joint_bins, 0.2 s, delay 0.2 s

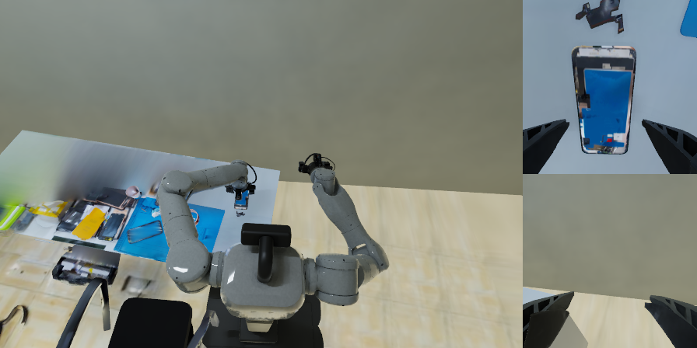R joints -64 -51 62 -106 71 46 -41, 578 -199 227, 82 8 -57, 9 -100 0, 79. L joints 3 -63 30 -75 31 -29 -45, 501 131 43, 18 0 -98, 1 100 0, 78. Camera -191 7 1265, 55 2 -83, 6 -100 2

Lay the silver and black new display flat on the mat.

128 128 128 128 128 128 128 255 130 126 128 130 129 129 130 255
